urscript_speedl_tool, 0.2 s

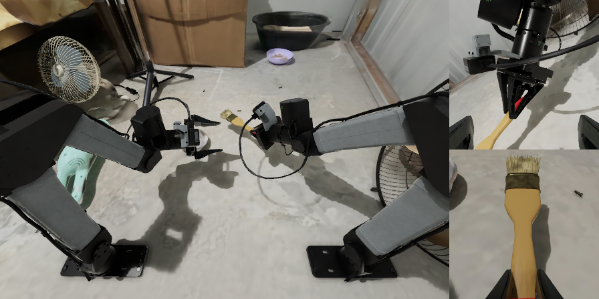R 101 458 466, -53 53 66, 72 -13 68, 19. L -28 388 373, 99 5 13, 8 58 -81, 76. Camera 545, -1 77 64, 100 1 0

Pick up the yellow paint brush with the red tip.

speedl(in_tool([0.066, -0.047, -0.053, -0.02, -0.35, -0.60]), a=5) # right
rq_move(255) # right
speedl(in_tool([0.000, 0.000, 0.000, 0.00, 0.00, 0.00]), a=5) # left
rq_move(55) # left
